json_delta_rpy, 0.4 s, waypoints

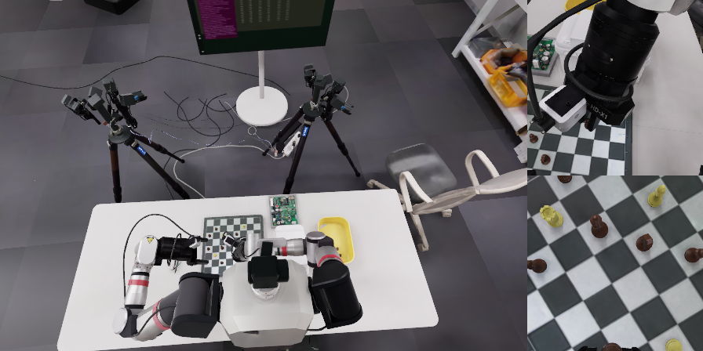R 250 115 109, 21 33 -92, 84 -54 0, 11. L 215 249 293, 1 -85 -53, -98 -10 15, 86. Camera -90 7 1497, 48 -2 -88, -6 -100 -1

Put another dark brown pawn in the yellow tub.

{"right": {"position": {"x": 16.4, "y": -106.1, "z": 100.0}, "rotation": {"roll": -2.4, "pitch": 1.4, "yaw": -1.2}, "grip": 0.00}}
